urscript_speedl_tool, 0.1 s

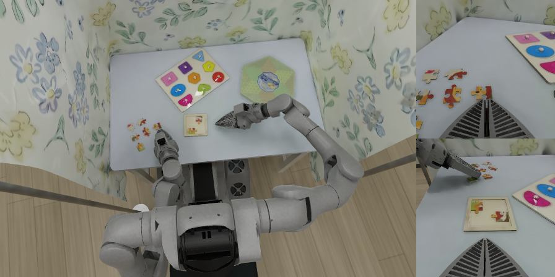R 35 1238 451, -78 62 -1, -1 1 100, 0. L -231 1249 416, -30 62 73, 92 -1 38, 3. Camera 1272, -1 96 29, 100 1 0

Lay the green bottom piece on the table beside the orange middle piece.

speedl(in_tool([-0.003, 0.004, 0.003, 0.00, 0.00, 0.00]), a=5) # right
rq_move(255) # right
speedl(in_tool([0.003, -0.002, 0.009, 0.00, 0.00, 0.00]), a=5) # left
rq_move(255) # left
